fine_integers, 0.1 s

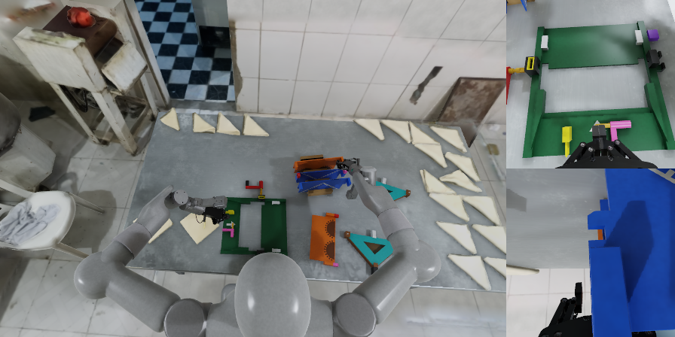R 666 -395 111, 71 7 -70, -10 100 0, 28. L 395 155 106, -3 -71 -71, -100 4 0, 0. Camera 14 45 1227, 49 -1 -87, -1 -100 0
66635,-39533,11120,-1185,23492,436,2751,39519,15453,10648,17210,-17876,7067,0

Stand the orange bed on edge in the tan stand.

66660,-39501,11375,-1188,23479,476,2806,39506,15445,10631,17204,-17881,7063,0
